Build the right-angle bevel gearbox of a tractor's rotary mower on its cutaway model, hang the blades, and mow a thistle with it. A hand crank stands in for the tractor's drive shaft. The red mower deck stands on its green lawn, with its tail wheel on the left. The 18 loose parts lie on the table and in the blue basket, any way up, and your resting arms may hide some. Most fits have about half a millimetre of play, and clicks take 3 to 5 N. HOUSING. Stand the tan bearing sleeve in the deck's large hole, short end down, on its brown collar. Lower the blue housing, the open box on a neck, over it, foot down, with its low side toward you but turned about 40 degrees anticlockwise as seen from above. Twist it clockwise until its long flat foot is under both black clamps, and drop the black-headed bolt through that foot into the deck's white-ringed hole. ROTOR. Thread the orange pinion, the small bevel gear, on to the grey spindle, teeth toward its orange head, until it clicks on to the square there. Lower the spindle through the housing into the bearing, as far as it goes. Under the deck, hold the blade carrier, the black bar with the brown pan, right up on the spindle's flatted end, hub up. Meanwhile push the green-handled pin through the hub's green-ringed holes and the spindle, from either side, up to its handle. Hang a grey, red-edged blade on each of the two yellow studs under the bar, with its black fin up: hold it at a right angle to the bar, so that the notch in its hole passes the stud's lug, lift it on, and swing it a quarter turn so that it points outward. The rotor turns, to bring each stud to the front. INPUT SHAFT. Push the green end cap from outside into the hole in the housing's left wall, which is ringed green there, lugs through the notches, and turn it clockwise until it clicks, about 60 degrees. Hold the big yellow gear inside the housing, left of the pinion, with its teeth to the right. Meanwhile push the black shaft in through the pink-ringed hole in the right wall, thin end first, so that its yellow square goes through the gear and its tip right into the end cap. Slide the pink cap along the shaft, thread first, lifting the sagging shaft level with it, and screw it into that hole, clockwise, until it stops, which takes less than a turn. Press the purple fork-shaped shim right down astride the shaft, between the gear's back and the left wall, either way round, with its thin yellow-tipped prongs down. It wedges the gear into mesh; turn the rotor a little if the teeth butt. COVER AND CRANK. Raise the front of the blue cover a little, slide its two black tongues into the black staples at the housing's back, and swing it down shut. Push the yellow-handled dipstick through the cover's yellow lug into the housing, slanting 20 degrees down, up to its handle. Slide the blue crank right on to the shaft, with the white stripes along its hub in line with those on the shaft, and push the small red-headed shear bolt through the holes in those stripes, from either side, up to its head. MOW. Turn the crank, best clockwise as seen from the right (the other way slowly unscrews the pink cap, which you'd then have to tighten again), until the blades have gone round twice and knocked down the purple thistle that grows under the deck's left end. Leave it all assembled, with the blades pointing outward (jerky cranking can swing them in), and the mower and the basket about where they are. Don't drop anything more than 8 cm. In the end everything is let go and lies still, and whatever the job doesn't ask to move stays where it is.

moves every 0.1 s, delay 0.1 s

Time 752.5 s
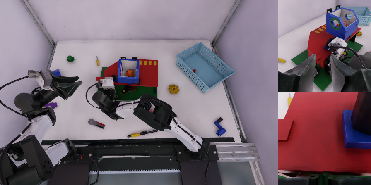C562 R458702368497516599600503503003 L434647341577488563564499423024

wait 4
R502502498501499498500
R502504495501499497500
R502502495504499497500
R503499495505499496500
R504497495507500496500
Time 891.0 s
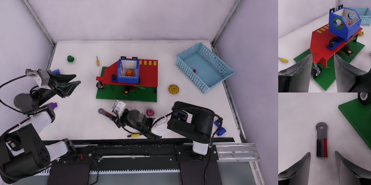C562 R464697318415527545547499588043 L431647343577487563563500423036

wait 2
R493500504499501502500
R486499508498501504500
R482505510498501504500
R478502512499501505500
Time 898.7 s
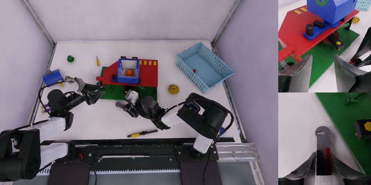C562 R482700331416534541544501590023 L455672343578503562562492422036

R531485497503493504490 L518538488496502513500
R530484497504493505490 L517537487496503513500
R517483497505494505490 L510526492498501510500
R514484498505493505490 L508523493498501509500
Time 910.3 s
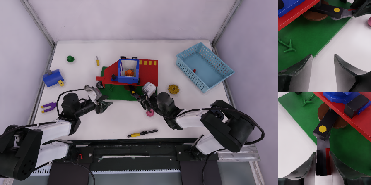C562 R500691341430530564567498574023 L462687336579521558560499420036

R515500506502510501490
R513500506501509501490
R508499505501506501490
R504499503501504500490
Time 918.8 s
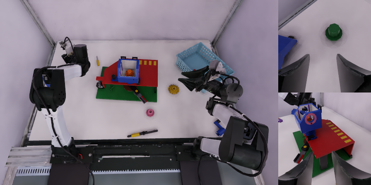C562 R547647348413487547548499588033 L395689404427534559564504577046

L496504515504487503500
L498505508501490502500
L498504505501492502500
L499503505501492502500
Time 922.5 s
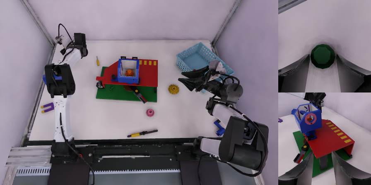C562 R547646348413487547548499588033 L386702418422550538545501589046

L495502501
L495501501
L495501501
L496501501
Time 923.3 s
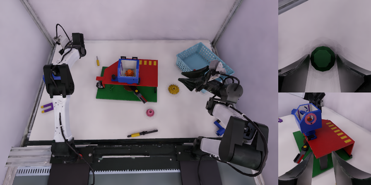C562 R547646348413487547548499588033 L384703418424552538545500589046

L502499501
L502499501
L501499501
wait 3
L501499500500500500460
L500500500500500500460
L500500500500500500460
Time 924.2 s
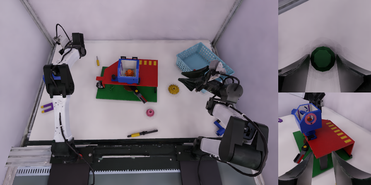C562 R547646348413487547548499588033 L384703418424552539545499589045

L500500500500500500460
L500500500500500500460
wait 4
L500500500500500500514
L500500500500500500510
L500500500500500500510
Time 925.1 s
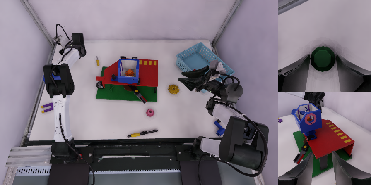C562 R547646348413487547548499588033 L384703418424552539545499589055

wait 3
L507495493498500501500
L513491488497500501500
L512490487496499502500
L515482487497499501500
L517470489500499501500
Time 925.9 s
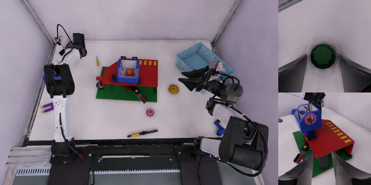C562 R547646348413487547548499588033 L386704417424553538546502589055

L516462491
L514454493504499501500
L509455495505498501500
L504458496506498501500
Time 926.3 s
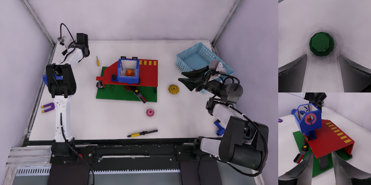C562 R547646348413487547548499588033 L391702416425554538547503588055

L501464496505498502500
L500470496503498502500
L500474495503498502500
L500475495502498502500
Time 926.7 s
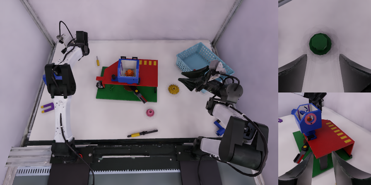C562 R547646348413487547548499588033 L391699416425554538546501589055

L500475496503498502500
L501481497
L501490498
L501502498
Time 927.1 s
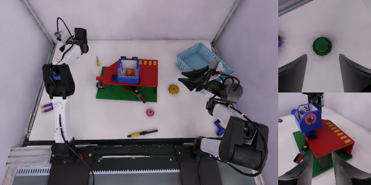C562 R547646348413487547548499588033 L391690416423551539545498589055

L500509498
L499510499
L500510499
L500509500
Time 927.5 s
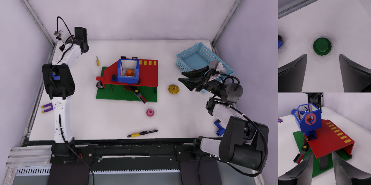C562 R547646348413487547548499588033 L391690415423551539545499590055

L500509500
L500509500
L500509500
L500509500
L500509500
L500508500
L500508500
L500505500
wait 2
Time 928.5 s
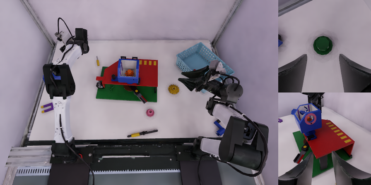C562 R547646348413487547548499588033 L391693415423551538545500590055

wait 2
L494501500497506497500
L488503499494511494500
L489503500495511494500
L488490502496514492500
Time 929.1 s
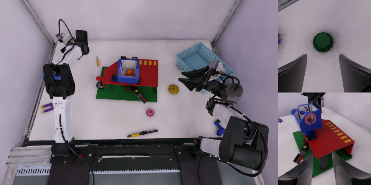C562 R547646348413487548548499588033 L391699413427557538550505586055

L489474506500518491500
L493467507500523491492
L495463507501526491492
L496462510502527493494
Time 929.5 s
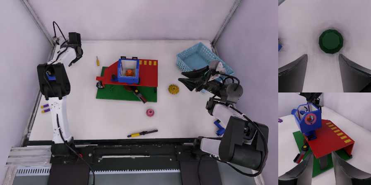C562 R547646348413487548548499588033 L387701412439567543562507578048

L499467510502528494500
L501471509501529495500
L502473508501529496500
L503470508503529496500
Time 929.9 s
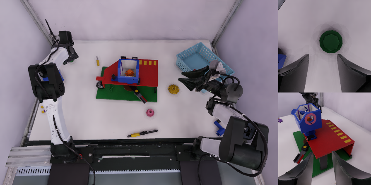C562 R547646348413487548548499588033 L387700412455573552579505561048

L502466508505529497500
L502462508507530498500
L502460509508530498500
L502462509509523499500
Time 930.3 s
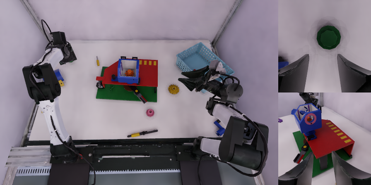C562 R547646348413487548548499588033 L386699411471577558591503541048

L503464510509516500500
L503467509509510500500
L503469509509507500500
L502469509509505500500
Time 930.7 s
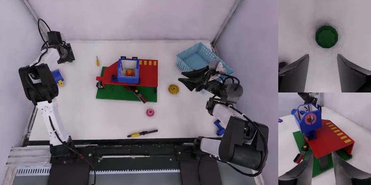C562 R547646348413487548548499588033 L387698411479577560595502532048

L501468508509504500500
L500469508508503501500
L498475507507502501500
L497488504504500500500
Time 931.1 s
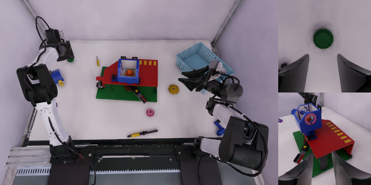C562 R547646348413487548548499588033 L387690413481572567596500528048

L498502501
L499510498
L500510498
L501510498
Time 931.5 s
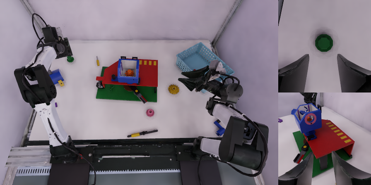C562 R547646348413487548548499588033 L387688414480570569596499528048

L501510498
L501510498
L501510498
L501509498
L501509498
L501509498
L501509498
L500507498
L500504498
hold
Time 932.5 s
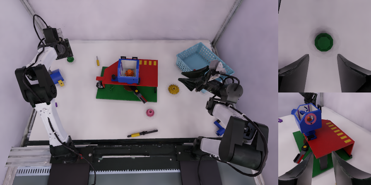C562 R547646348413487548548499588033 L387690414481571567596499528048

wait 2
L499506506500500501500
L498512512501499502500
L498513514
L497511516503499502500
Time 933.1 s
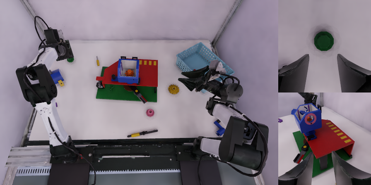C562 R547646348413487548548499588033 L387697413481574564596500529048

L495499519506500502500
L494490521508500502500
L495487522509500502500
L496488521508500501500
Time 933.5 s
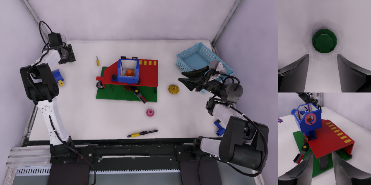C562 R547646348413487548548499588033 L386702414481575563596500529048

L497488518507500501500
L497488518507500501500
L498489518507501501500
L497489519507501501500
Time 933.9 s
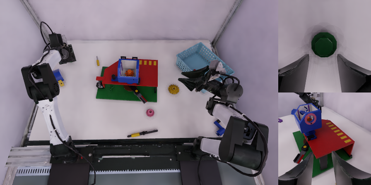C562 R547646348413487548548499588033 L386704414481576563596500529048

L497488518507501501500
L497486517507500501500
L497483516507500501500
L497482516508500501500
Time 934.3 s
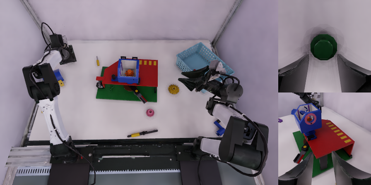C562 R547646348413487548548499588033 L386705415481576562596500529048

L497482515508501501500
L498483514507501501500
L498485513506501501500
L498487510505501501500
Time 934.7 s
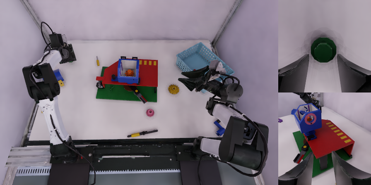C562 R547646348413487548548499588033 L386703417480573565596500529048

L499493506503501501500
hold
L501502498
L501502498
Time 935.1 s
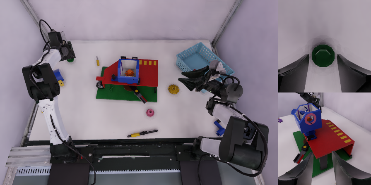C562 R547646348413487548548499588033 L385700420480571568596499529048

L501503498
L500502498
L500502498
L501502498
L500502498
L500502498
L500502498
L500502498
L500502498
L500502498
L500502498
L500502498
L500502498
L500502498499499500460
L500502498499499500460
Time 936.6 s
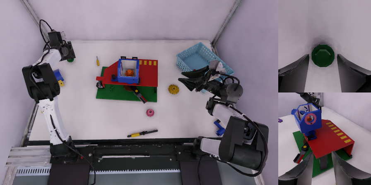C562 R547646348413487548548499588033 L385700420480571568596500528037

L500502498499499500465
L500502498499499500476
L500502498499499500476
L500502498499499500476
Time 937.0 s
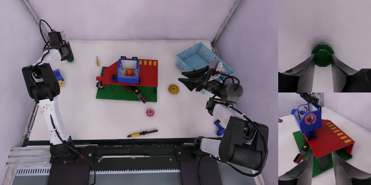C562 R547646348413487548548499588033 L385700420480571568596499529026

L500502498
L501502498
L501502498
L501502498
L501502498
L500502498
L500502498
L500502498
L500502498
L500502498
L500502498
L500502499
L500502499
L500502499
L500502499
L500502499
L500502499
L500502499
L500502499
L500501499
L500502499
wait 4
L502484498499500498490
L504467497
L517462491498499492490
L529457490500498487490
L530455494503498486490
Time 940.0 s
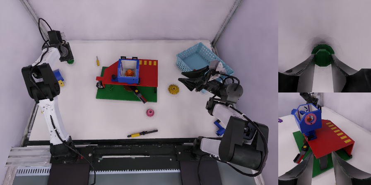C562 R547646348413487548548499588033 L387700415482578560595498531026

L538450492505498481490
L545446494507498477490
L549440494509497474490
L549437493510495473490
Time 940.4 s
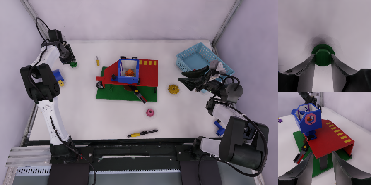C562 R547646348413487548548499588033 L395698407492585553591485538026

L548437492510495473490
L548438492509494473490
L548440490507494473490
L549441488506494472490
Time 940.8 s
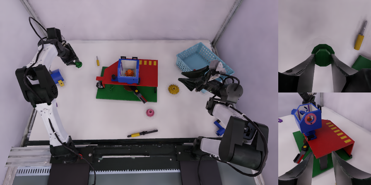C562 R547646348413487548548499588033 L406691401506586550582467546026

L539448494507496479490
L539449492506496479490
L539448491505496478490
L534452493506497481490
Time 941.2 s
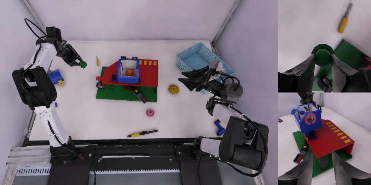C562 R547646348413487548548499588033 L414686395518587546571456555026

L537449490505496480490
L540447488505495478490
L535451491506497481490
L537449488504496479490
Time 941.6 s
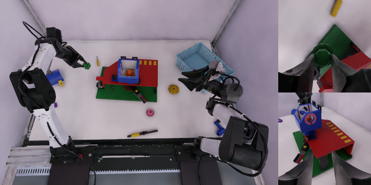C562 R547646348413487548548499588033 L422681389528586542559450563026

L539448487503495478490
L533454490504497481490
L536453487503496480490
L538451485503496478490
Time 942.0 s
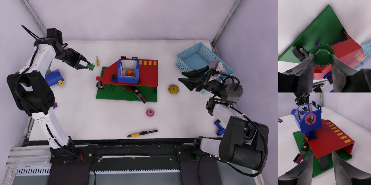C562 R547646348413487548548499588033 L429676383537585538548447570026

L540451481500494476490
L542450479500494475490
L541450481500494475490
L540454482500495475490
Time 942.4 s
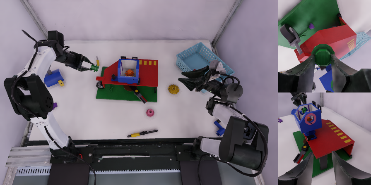C562 R547646348413487548548499588033 L437672375548581534532448579026

L538457485500495476490
L537460486501496476490
L535461488502497477490
L533461489504497478490
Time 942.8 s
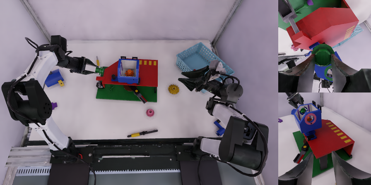C562 R547646348413487548548499588033 L446670368559576528517455588026

L533460492505498480490
L532461493506498481490
L527462498509499484490
L525464501510500486490
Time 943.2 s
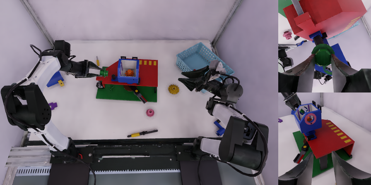C562 R547646348413487548548499588033 L452668363566571526507460591026

L523465504512501489490
L522466505512502490490
L521467504512503491490
L520467504513503491490
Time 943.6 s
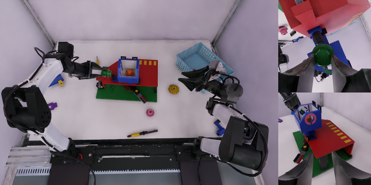C562 R547646348413487548548499588033 L456668363567569526504461592026

L519467504513503492490
L520467503513503492490
L519467504513503492490
L515468505514502493490
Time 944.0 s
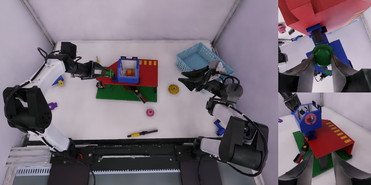C562 R547646348413487548548499588033 L459667363568568526504461592026

L511468505513502493490
L509469505513502493490
L509469505514503494490
L509469505514503494490
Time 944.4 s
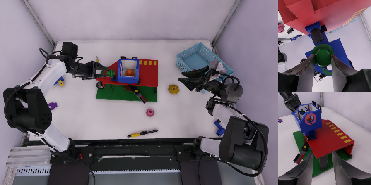C562 R547646348413487548548499588033 L460667363569568527503461592026

L509471505513503494490
L507478504510503495490
L504489504506502497490
L502498504
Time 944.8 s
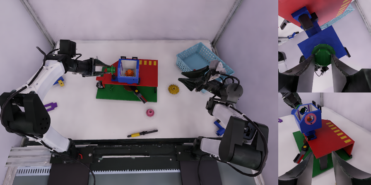C562 R547646348413487548548499588033 L462659363572561532503451587026

L500501503
L500502502
L500503501
L499503501
